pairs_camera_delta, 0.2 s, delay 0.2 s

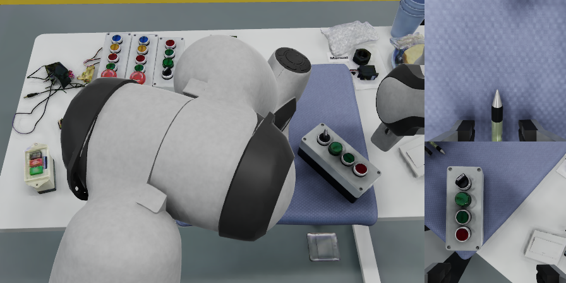R 365 -24 808, 0 52 86, 76 -56 34, 77. L 95 0 981, -17 51 84, 3 86 -52, 39. Camera 901, 0 -52 -86

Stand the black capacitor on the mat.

R: position x=+0 y=+0 z=+0 grip=+1 | L: position x=-80 y=-13 z=-33 rotation rx=+0.1 ry=+0.9 rz=-3.6 grip=+12
